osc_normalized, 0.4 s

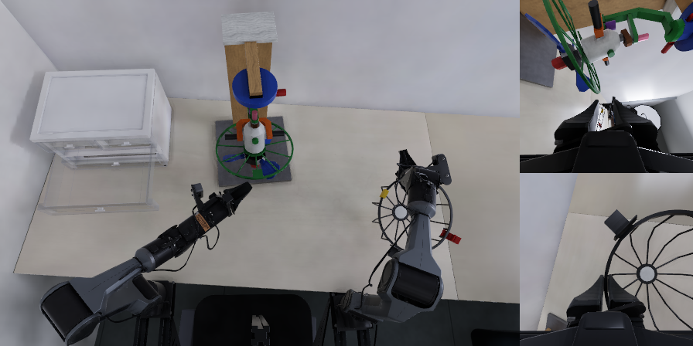R 368 -439 193, 39 -26 -88, -90 -29 -31, 6. L 272 36 280, 69 -72 -8, -6 -17 98, 23. Camera -6 -3 1088, 37 0 -93, 6 -100 2

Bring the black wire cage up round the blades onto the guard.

[0.096, 0.166, 0.232, 0.140, -0.244, -0.079, 1.00, -0.055, -0.028, 0.064, 0.131, -0.270, -0.057, 0.52]
